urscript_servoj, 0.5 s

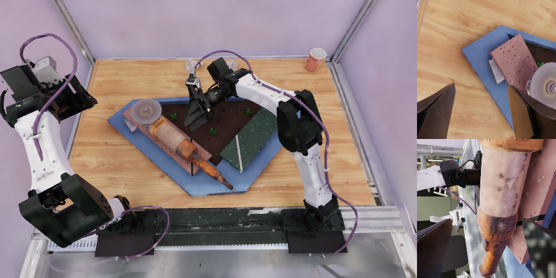R joints 34 132 109 -40 -69 14, 300 97 149, -39 86 -32, 35 -18 -92, 84. L joints 31 73 70 -40 24 0, 322 424 238, 77 0 -64, 24 -93 28, 62. Camera -122 44 838, 46 -1 -89, -2 -100 0
servoj([0.6002, 2.3060, 1.9025, -0.7023, -1.2127, 0.2380]) # right
rq_move(8) # right
servoj([0.5431, 1.2823, 1.2181, -0.7038, 0.4231, -0.0037]) # left
rq_move(73) # left

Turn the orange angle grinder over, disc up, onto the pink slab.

servoj([0.6001, 2.3110, 1.8937, -0.7023, -1.2127, 0.2380]) # right
rq_move(5) # right
rq_move(75) # left
